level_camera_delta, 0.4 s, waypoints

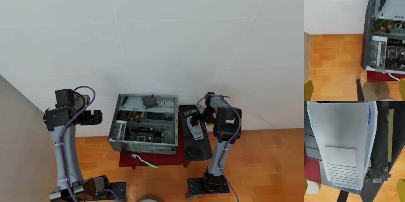R 300 988 486, -17 98 -14, 96 19 18, 93. L -310 680 377, 0 88 48, 100 -2 3, 93. Camera 1108, -1 82 57, 100 2 0

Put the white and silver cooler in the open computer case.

R481541492498496504500
